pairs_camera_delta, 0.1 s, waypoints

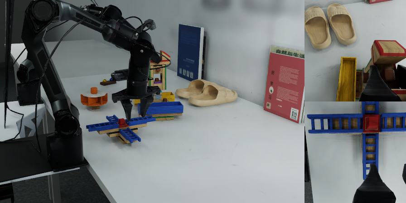R -50 37 1024, -7 84 54, 91 -18 38, 40. L 16 -158 1273, 72 61 35, 21 29 -93, 31. Camera 451, 1 -95 -30

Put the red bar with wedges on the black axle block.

R: rotation rx=-0.2 ry=-0.4 rz=+0.5 grip=-1 | L: position x=-6 y=+28 z=+12 rotation rx=+2.7 ry=-2.6 rz=+4.1 grip=-31
